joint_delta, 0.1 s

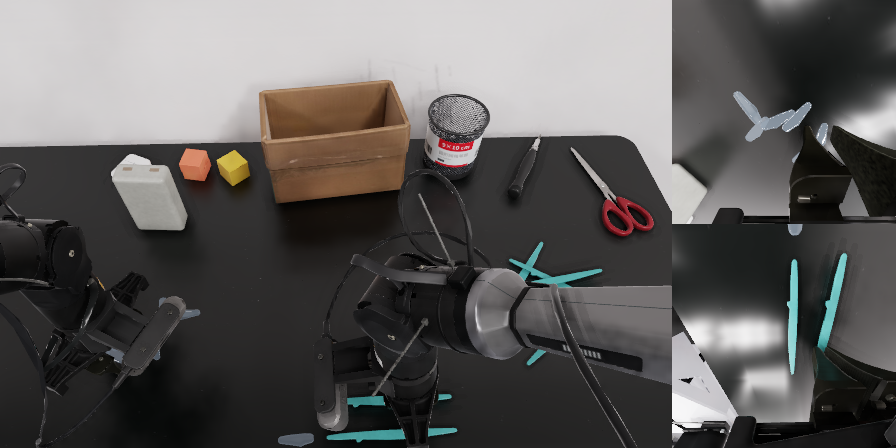R joints 53 111 -67 -6 54 -35, 217 -50 20, 1 -14 -99, 100 4 0, 6. L joints -5 100 -46 1 40 113, 271 288 12, 0 0 -100, -91 42 0, 27. Camera 22 29 593, 61 0 -79, -1 -100 -1

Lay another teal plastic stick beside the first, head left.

R497508507499486495494 L497498512502487494497
